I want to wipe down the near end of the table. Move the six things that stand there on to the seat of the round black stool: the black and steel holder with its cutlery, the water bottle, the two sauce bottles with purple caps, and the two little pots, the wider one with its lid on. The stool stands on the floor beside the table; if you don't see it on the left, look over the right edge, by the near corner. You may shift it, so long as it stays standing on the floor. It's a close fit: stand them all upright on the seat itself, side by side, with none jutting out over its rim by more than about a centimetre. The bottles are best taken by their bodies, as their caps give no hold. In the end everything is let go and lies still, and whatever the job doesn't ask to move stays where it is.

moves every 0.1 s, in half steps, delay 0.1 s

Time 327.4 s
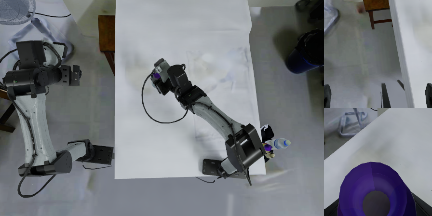C577 R504729341445561558573500568059 L422690328508588546599498487098

R653496445502490500490
R648490439504490501490
R643488436505492503490
R643490436505494503490
R639494435502500502490
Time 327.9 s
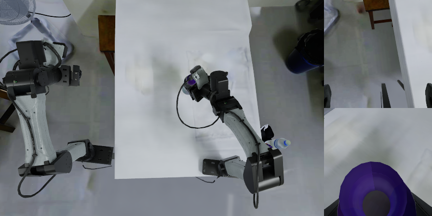C577 R539731334449563558575501566059 L422690328508588546599498487098

R636498431500502502490
R634498432500506502490
R632498432498510502490
R628498433498512502490
R624498433499516504490
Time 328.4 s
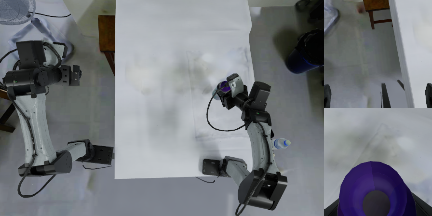C577 R574730326459562567585499553059 L422690328508588546599498487098

R622496434499518506490
R623488438501520506490
R621484440503522506490
R622486442505522505490
R616500433505522505490
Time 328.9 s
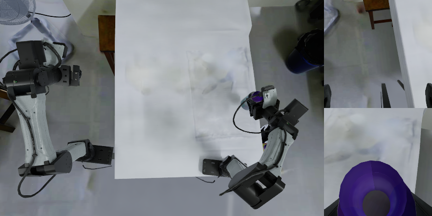C577 R611731314479564574596499528059 L422690328508588546599498487098

R611508428505522507490
R604522421505520505490
R597530420507518505490
R587548416509514505490
R579560417509512503490
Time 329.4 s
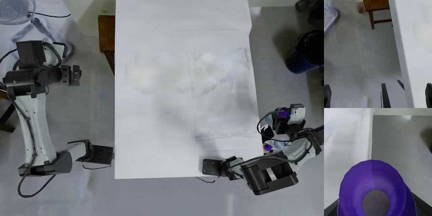C577 R639738297497565576600500504059 L422690328508588546599498487098

R569574419510510500490
R565582421512508498490
R557590423511508496490
R554598425511508496490
R550602428511510494490
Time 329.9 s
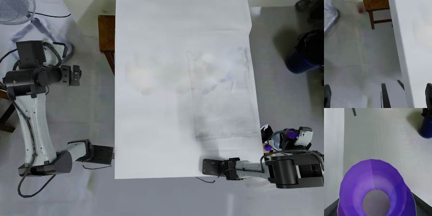C577 R655759277506566575600502490059 L422690328508588546599498487098

R548604428513510494490
R547606431513512492490
R545608431513514492490
R538606438511516492490
R533606443511516494490
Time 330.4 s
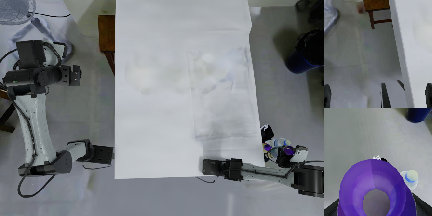C577 R665787260515566574598501479059 L422690328508588546599498487098

R525598455511514496490
R518594466511510496490
R509578482512506498490
R501566492512504500490
R494546503513502502490
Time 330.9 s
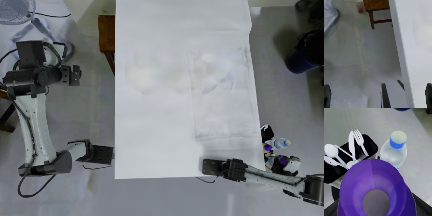C577 R671810249525566571595498469059 L422690328508588546599498487098

R489534508513500502490
R484518511515500503490
R482508511515500505490
R480498514516500507490
R480492516516500507490
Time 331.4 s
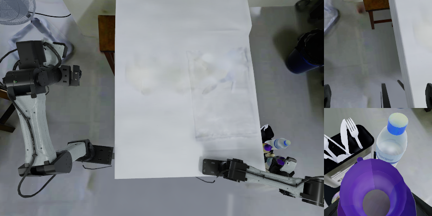C577 R672818248526565571595495469059 L422690328508588546599498487098

R478490516516500507490
R476490516516500509490
R476490516516500509490
R474490515516500509490
R474490515516500509490
R475490517516500511490
R475490517516500511490
R475490517516500511490
R474490515516500511490
R472490515516500511490
R472490515516500511490
R473490517516500511490
R471490517516500511490
R473490517516500511490
R473490517516500511490
R473490517516500511490
R472490515516500511490
R472490515516500511490
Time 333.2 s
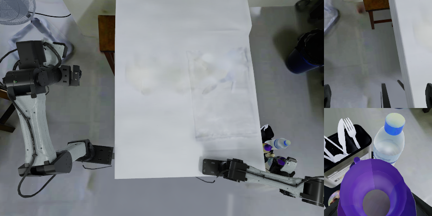C577 R674818248527565571595493469059 L422690328508588546599498487098

R472492515514500512490
R474494515512500510490
R474494513512500510490
R474494513512500510490
R474494513512500510490
R474502513512500510490
R474508513512500510490
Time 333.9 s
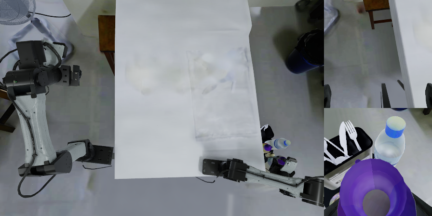C577 R673817249527564572595494469059 L422690328508588546599498487098

R475528510510500510490
R481544509508500509490
R489562506507500507490
R493572505505500503490
R495578505
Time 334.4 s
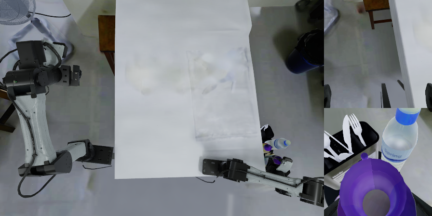C577 R671824250525563574595499469059 L422690328508588546599498487098

R494580503
R498580502
R498578502
R496568503
R496560503
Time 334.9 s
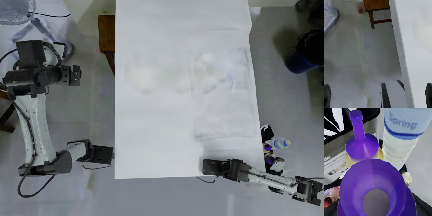C577 R671843250525563574595499469059 L422690328508588546599498487098

R494548503
R494538503
R493528505505500503490
R491522506505500505490
R491514506507500505490
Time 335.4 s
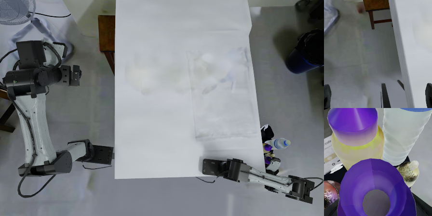C577 R671854250526563574595497469059 L422690328508588546599498487098

R489508504507500505490
R487502506507500507490
R485498507507500507490
R485498507507500507490
R485498507507500507490
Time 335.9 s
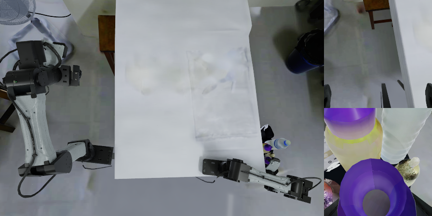C577 R672856250526563573595497469059 L422690328508588546599498487098

R485498507507500507490
R485498507505500507490
R485498507505500507490
R485498507505500507490
R485496507505500507490
R485498507505500507490
R485498507505500505490
R487496506505500505490
R487498506505500505490
R487496506505500505490
R487496506505500505490
R487496506505500505490
R489496506505500505490
R489496506505500505490
R491496506505500505490
R491498504505500503490
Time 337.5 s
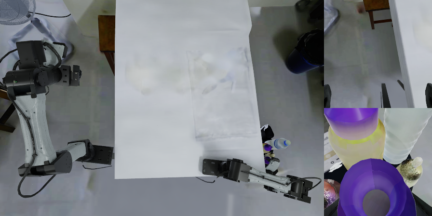C577 R671856250525562574595498469059 L422690328508588546599498487098

R491498504
R492498503
R492498503
R492498503
R492498503
R492506503
R491512504
R492512503503500504534
R494508501503500504534
R494506501500500502529
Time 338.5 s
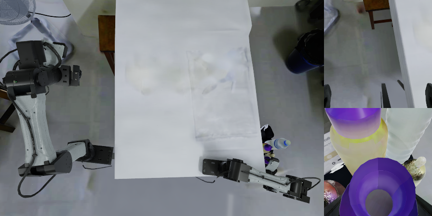C577 R671857250525561575595499469076 L422690328508588546599498487098

R494506501
R492506501
R492506501
R492506499
R497496492
R501486484
R497476474
R494466467
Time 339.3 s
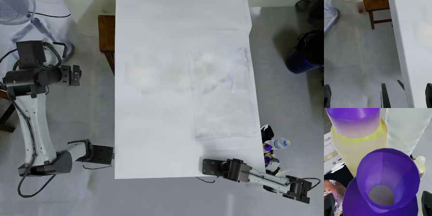C577 R670856250525561575595499469091 L422690328508588546599498487098

R496448452498500500500
R501432439
R506414432495498495500
R501404435493494495500
R495390460488488500500
